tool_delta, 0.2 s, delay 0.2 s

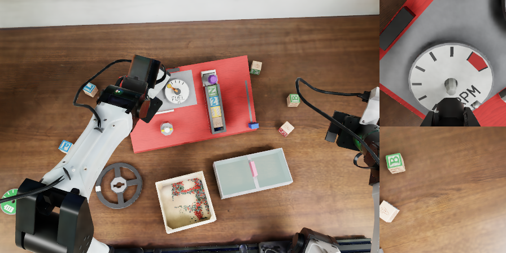R 383 664 254, 20 80 57, 97 -6 -25, 99. L -125 754 363, -11 87 49, 83 35 -44, 17. Camera 895, 1 93 36, 100 -1 0

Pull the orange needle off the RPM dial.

R500500500500500500500 L481484494496490466483
